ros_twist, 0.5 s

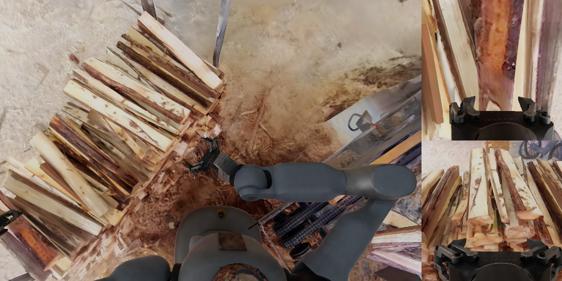R 399 134 1015, 44 64 -63, 83 -56 0, 103. L 109 801 937, 13 16 -98, -80 60 -1, 76. Camera 220 59 1937, 23 1 -97, 4 -100 0

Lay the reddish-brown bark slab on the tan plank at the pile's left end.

right_twist: {linear: {x: 0.009, y: 0.101, z: -0.018}, angular: {x: -0.01, y: 0.01, z: 0.07}}
right_gripper: {position: 0.103}
left_twist: {linear: {x: -0.052, y: 0.042, z: -0.069}, angular: {x: 0.00, y: 0.00, z: 0.00}}
left_gripper: {position: 0.036}
